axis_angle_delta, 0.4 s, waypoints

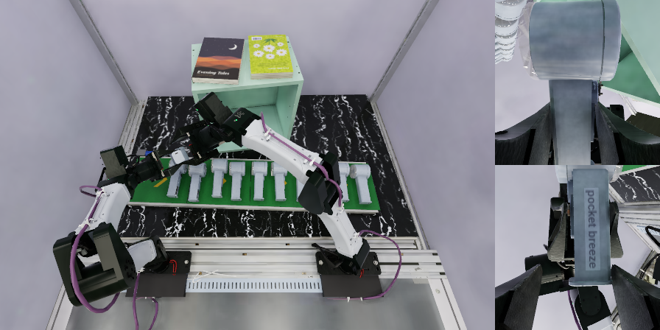R 284 225 252, 8 74 -67, -71 -43 -56, 64. L 300 242 198, 67 -63 -39, 71 38 59, 38. Camera -117 8 853, 51 1 -86, 1 -100 -1

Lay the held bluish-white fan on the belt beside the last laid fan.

right position: 0.7 -3.0 -0.2; rotation: -0.17 -0.30 0.94 2.5; gripper: 6.4
left position: 0.0 -0.3 1.3; rotation: -0.87 -0.23 -0.44 3.1; gripper: 0.0
